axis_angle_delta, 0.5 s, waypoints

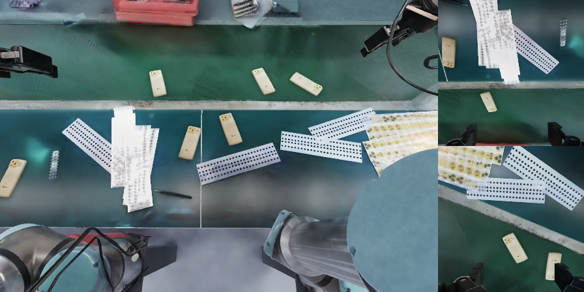R 550 -418 325, 25 5 -97, -39 92 -5, 88. L 375 371 422, 46 1 -89, -2 100 0, 87. Camera 75 1 766, 39 0 -92, 1 -100 0

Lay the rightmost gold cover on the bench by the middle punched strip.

right position: 11.9 3.2 -17.1; rotation: -0.20 0.45 0.87 21.0
